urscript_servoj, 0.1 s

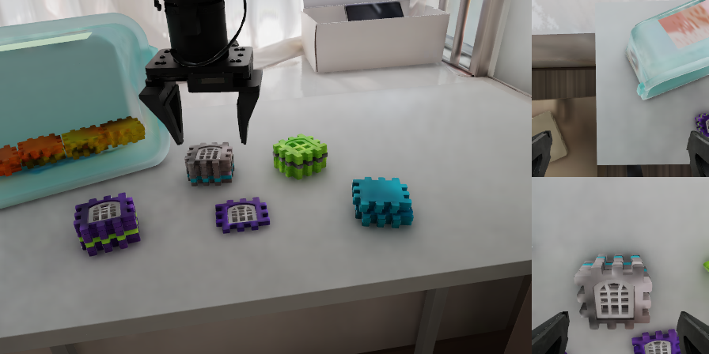R joints 46 140 122 -70 2 55, 335 36 58, 5 0 -100, -15 -99 0, 69. L joints 14 74 90 -79 5 11, 272 363 313, 47 3 -88, 3 -100 -1, 90. Camera -101 6 251, 86 -6 -51, -9 -99 -4
servoj([0.8110, 2.4439, 2.1306, -1.2252, 0.0384, 0.9589]) # right
rq_move(59) # right
servoj([0.2376, 1.2907, 1.5714, -1.3735, 0.0852, 0.1909]) # left
rq_move(0) # left

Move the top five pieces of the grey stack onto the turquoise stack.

servoj([0.8160, 2.4521, 2.1428, -1.2261, 0.0698, 0.9625]) # right
rq_move(56) # right
